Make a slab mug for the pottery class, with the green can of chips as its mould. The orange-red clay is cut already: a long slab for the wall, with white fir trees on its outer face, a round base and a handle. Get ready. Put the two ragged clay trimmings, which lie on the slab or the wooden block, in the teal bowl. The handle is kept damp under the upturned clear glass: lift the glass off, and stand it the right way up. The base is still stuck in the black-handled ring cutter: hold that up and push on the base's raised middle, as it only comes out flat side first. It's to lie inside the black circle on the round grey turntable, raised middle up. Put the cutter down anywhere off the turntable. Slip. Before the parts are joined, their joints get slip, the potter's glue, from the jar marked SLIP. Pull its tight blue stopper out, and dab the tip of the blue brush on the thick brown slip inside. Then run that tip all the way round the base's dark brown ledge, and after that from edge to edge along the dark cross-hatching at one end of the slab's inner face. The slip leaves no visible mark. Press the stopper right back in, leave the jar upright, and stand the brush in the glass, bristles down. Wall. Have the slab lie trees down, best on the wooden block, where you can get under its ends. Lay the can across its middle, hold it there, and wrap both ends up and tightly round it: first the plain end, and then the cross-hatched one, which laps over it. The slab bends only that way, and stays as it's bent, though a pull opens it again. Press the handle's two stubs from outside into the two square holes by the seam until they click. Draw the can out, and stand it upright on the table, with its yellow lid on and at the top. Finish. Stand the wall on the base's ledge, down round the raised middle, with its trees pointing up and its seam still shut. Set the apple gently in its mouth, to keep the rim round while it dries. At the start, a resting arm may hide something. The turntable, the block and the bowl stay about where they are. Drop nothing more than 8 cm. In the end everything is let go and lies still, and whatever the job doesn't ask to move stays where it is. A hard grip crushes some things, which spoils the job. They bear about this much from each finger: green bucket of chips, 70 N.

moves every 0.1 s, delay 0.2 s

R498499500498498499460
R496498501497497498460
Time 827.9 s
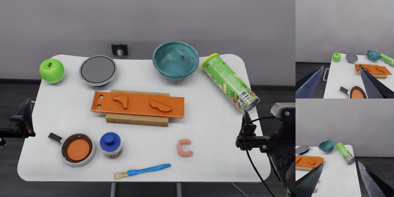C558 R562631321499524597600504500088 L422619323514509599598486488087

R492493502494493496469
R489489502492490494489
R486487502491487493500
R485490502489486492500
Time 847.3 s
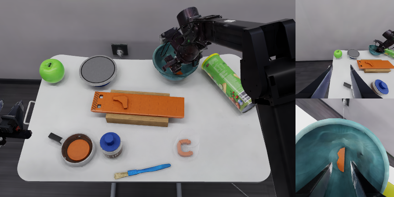C558 R521672388480593530582499557047 L422622323515520597599496485041

R499498502 L502513499487510517500
R500491500 L501513499487511516500
R501484499 L502513499488511515500
R500471496 L502512499489512513500
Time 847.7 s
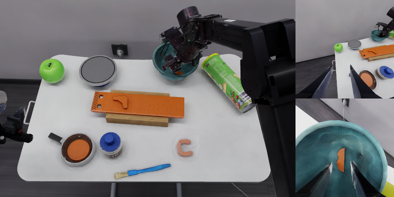C558 R521672388480593530582499557047 L422627323518540590596513475040

R500463493 L502511498489512512500
R499469493 L502508498492510509500
R489477486499497499500 L502508498492511508500
R480483479498495498500 L502510499490512509500
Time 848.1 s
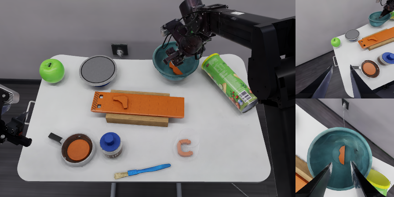C558 R522661387480593531582499557047 L422631323522556580589522461040

R481486481499496499500 L503508499492511507500
R478492482499496499500 L503507498493510505500
R476498480499496498500 L503507498493511505500
R471500475498495498500 L502508498492512505500
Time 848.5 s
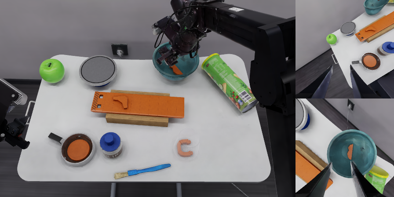C558 R515655380479594528579499561047 L422634323525566571581526448040

R479499483499496499500 L502505498495509503500
R481498485499497499500 L503505498495509502500
R479499482499496498500 L503506498494511502500
R470499476499495498500 L503508498493512503500
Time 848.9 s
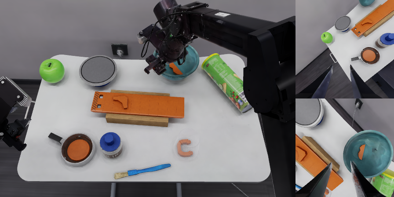C558 R506655372479595524575499567047 L422637323528573562574525437040

R477499482499496499500 L504505497495509502500
R480499484499497499500 L504505497495509501500
R479499482499497498500 L503507497494511501500
R471499477499495498500 L503509497492513501500
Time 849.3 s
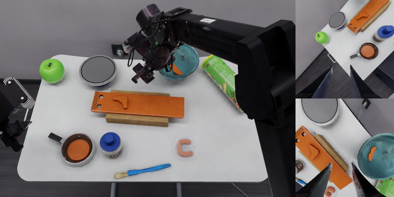C558 R498655365480596521570499571047 L422639323531579554565523428040

R477498483499496499500 L503505497495510500500
R479499485499497499500 L504505497495511499500
R478501483498497498500 L504507497493513499500
R474503479498495498500 L504508497493513499500
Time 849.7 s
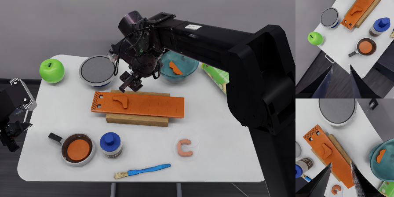C558 R489654358480596519566499575047 L421642323535583544556519419040

R477504479498495498500 L504510496492516498500
R483504485498497499500 L505511496491519496500
R491503493 L505513495491521495500
R496503498 L505512494492521493500
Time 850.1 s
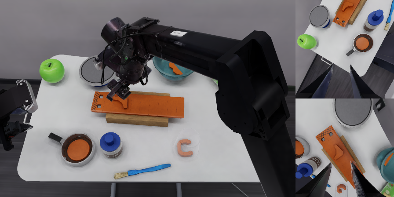C558 R481654351481597516561499579047 L421646323540587530541511410040

R500503500 L505512494492521491500
R500503500 L506512494493521490500
R500503500 L507512494494521488500
R500503500 L506511494494520486500
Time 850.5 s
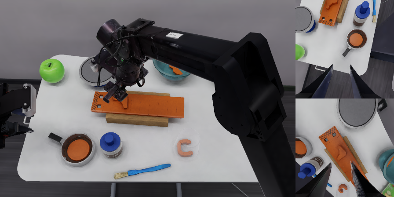C558 R480654349481597515560499580047 L420651323551586509518500402040

R500503500 L506510494495518484500
R500503500 L506510493495517483500
R500502500 L507509493496516482500
L507507494497514483500
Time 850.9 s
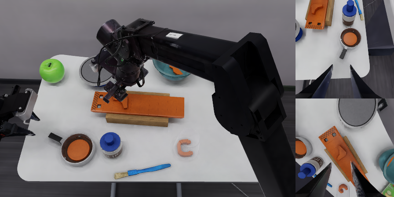C558 R480654349481597515560499580047 L420657324562578491494493400040

L507502494498510486500
L506500495498507487500
L505499495498505488500
L505500495498505488500
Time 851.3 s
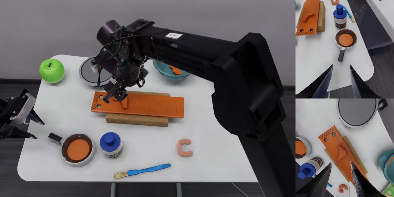C558 R480654349482597515560499580047 L420662323571568479476494403040

L506499495498504489500
L506498495497503489500
L505497495497503489500
L505496495497502492500
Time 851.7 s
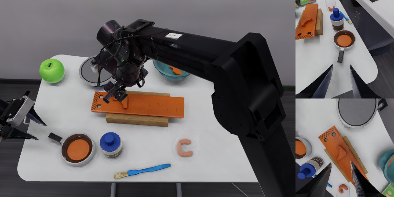C558 R480654349481597515561499580047 L420665323575560474469498405040

L505494495497500495500
L505492496497499496500
L504492496497499496500
L504492496497499496500
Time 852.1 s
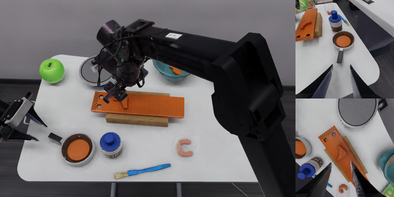C558 R480654349481597515561499580047 L419666323577556472466499406040

L505493496497498497500
L505493496497498497500
L504493496497498497500
L504493497497498497500
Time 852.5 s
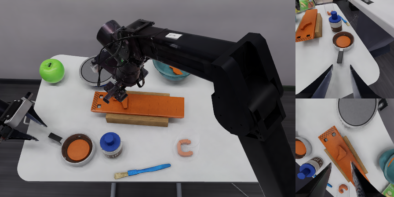C558 R480654349481597515561499580047 L420666323578556471466500406040

L504493497497498497500
L504493497497498497500
L504493497497498497500
L504493497497499497500
L503494497498499498500
L502496498
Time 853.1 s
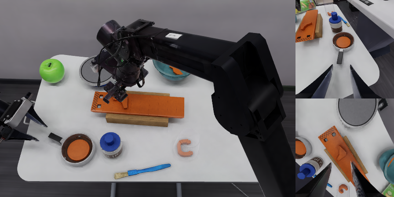C558 R480654349481597515561499580047 L420666323578555472466499406040

L502497499
L501497500
L501497500
L501497499
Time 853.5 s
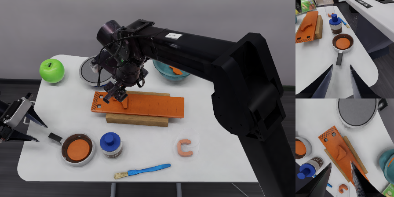C558 R480654349481597515561499580047 L420665322579554471467498406040

L501498499
L501498499
L501498499
L501498499
L501498500
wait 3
R498511502 L503501502499504499500
R496521504 L506503505499508499500
R495527504 L514510501499510500500
R495524504 L517513496499509500500
R495517504 L515514495499507501500
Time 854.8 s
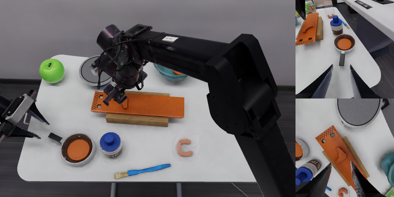C558 R479659350482597515561499580047 L422665324578553468463499407040

R496511503 L511514495500504501500
R497506502 L508512495
R498504502 L507511496
R498503501 L506509497
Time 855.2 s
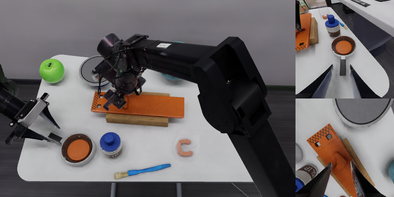C558 R478666351482597515561499580047 L428668323576553462456498410040

R498502501 L506508497
R498501501 L504506498
R499500501501501500460 L504506498
R499500501501501500460 L505507497
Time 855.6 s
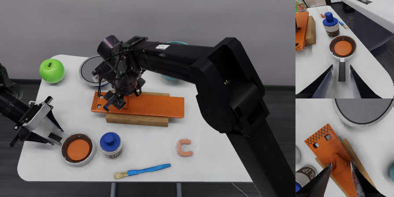C558 R478667351482597515561499580047 L430671322575553461455498410040

R499500500500500500466 L505507497
R499499500500500500477 L503505499500499500460
R499499500500500500477 L501503500500499500460
R499499500500500500477 L500503500500500500474
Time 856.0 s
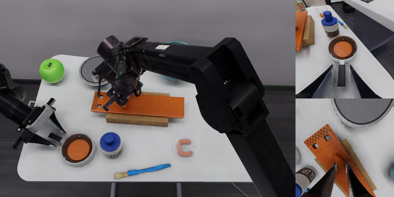C558 R477668351482597515561499579023 L431672321575553462456498410033

L500502500500500500484
L500502500500500500484
L500502500500500500484
L500502500
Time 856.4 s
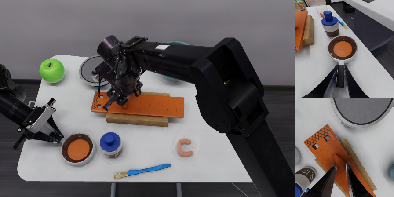C558 R477668351482597515561499579023 L432672321576553462456498410016

L500502500
L500502500
L500502500
L500502500
L499502500
L499502500
L499502500
L499502500
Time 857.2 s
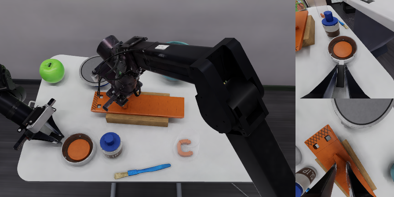C558 R477667351482597515561499579023 L432672321576553462456498410016

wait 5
R500493500 L499494500
R501486500 L499486500
R507477505501501500490 L500470502500499501490
R512469510502502501490 L502455503499497499490
R522473519503505502490 L506458507497492498490
R529481524503506502490 L508468511496488497490
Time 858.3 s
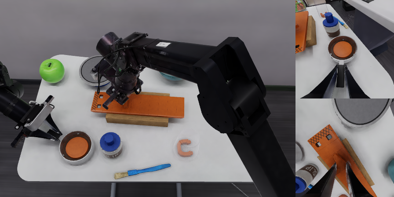C558 R478663352482597515562500579023 L431668322574556463456500410016

R528490521502505501490 L508477513497487497490
R527493521502505502490 L509482516498485496490
R526493521503505503490 L509485519499484497490
R528493523504505503490 L510487521499483496490
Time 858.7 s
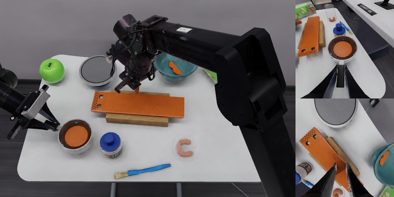C558 R488658360482597518568499573023 L432660326577556470465498406016

R530492525504506503490 L510487522499483496490
R530492525504506504490 L510487523499482496490
R528492524503505504490 L509486523500483496490
R528493524503505503490 L509486524500483496490
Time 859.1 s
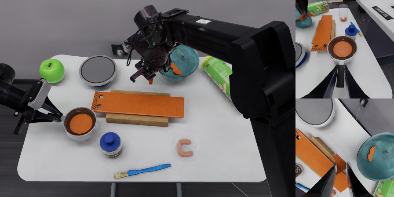C558 R499657368482596523574498567023 L434659332581557484483497402016

R528493525503505503490 L510486524500482495490
R526494523503505503490 L510486523500483495490
R523501523503504503490 L511484527501481495490
R519510523503504503490 L511484531501479495490
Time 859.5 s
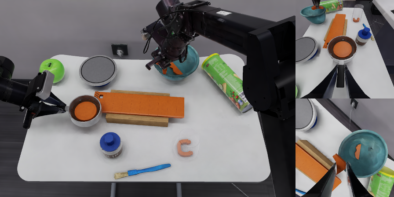C558 R510655377481594527580498561023 L436658340582558500502497400016

R509521520502502502490 L512483535502478494490
R501527517 L511483536502477494490
R494529513 L510483535502477495490
R494528512 L508484536502477497490
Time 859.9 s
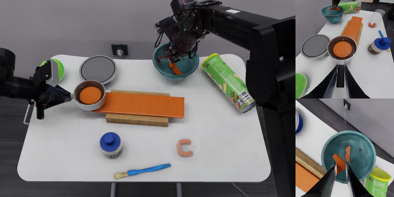C558 R516660385481593530583499556023 L439656349579557521528497404016

R494519509 L507485535503478498490
R495511507 L506485532503481498490
R496504505 L505485526503486497490
R497501504 L504485522504488498490
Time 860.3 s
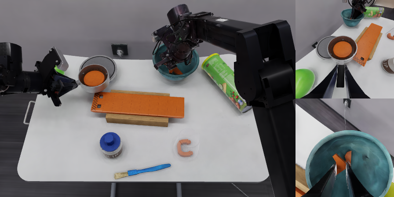C558 R515670387481594530583499556023 L443655360571557541553496415016

R498500502 L504486519504490498490
R498499502 L504487517504492498490
R499499502 L503487516504493498490
R499499502 L502488514504494499490
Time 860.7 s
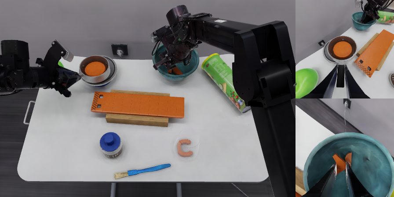C558 R515671388481593530583498556023 L444654366564557551565496424016

R499499501 L502488512504496499490
R499500501 L502488512504496499490
L503488514504496499490
L503487514505496499490
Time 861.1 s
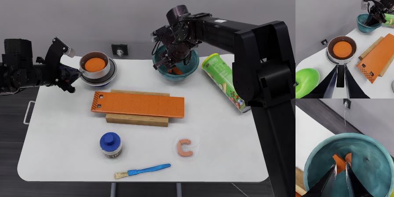C558 R515671388481593530583498556023 L444654368560558556571495429016

L502488511505498499490
L501488509505499499490
L501489507505500499490
L502489507505500499490
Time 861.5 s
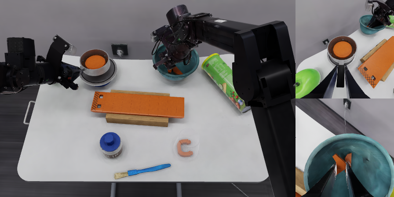C558 R514671388481593531583499556023 L445653370557558558573496432016

L502489507504500499490
L502490506504500499490
L501490506504501499490
L501489506504501499490
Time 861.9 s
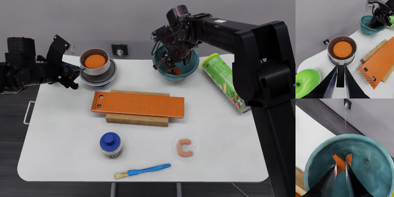C558 R514671388480593531582499557023 L445653371557558559574496433016

L501489506504501499490
L502489506504501499490
L502489506504501499490
L501489506504501499490
L501489506504501499490
L501489505504501499490
L502489505504501499490
L502489506504501499490
L501489506504501499490
L501489506504501499490
L502489506504501499490
L502489505505501499490
L501489506505501499490
L501489506504501499490
L501489506504501499490
L502489506504501499490
L502489506505501499490
R500500500500500500529 L501489506505501499490
R500500500500500500529 L501489506505501499490
R500500500500500500524 L502489506504501499490
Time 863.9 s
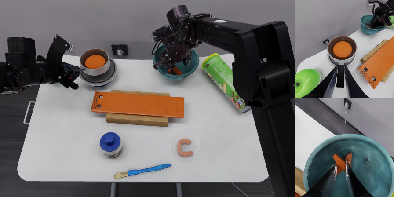C558 R514671389480593531582499557025 L445653371557558559574496433016

R500500500500500500506 L502489506504501499490
L501489506504501499490
L501489506504501499490
L502489505504501499490
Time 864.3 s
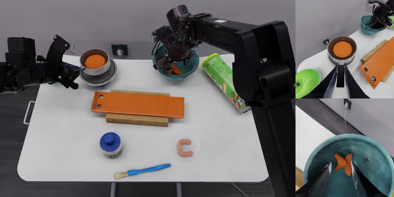C558 R514671388480593531582499557051 L445653371557558559574496433016

L502489505504501499490
L501489506504501499490
L501489506504501499490
L502489506504501499490
L502489506505501499490
L501489506505501499490
R501491499 L501489506504501499490
R501483498 L501489505504501499490
R501465495 L502490505504501499490
R500451493 L502489505504501499490
R485452493503500502500 L501489506504501499490
R470460491505499504500 L501489506504501499490
R460477490505499504500 L502489505504501499490
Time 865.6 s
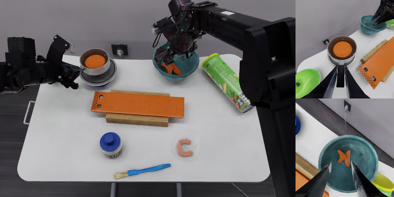C558 R514659387480593531582499557051 L445653371557558559574496433016

R460485493505500504500 L502489505505501499490
R463489497506501504500 L501489506505501499490
R476491499505501503500 L501489506505501499490
R475490499505501503500 L501489506505501499490
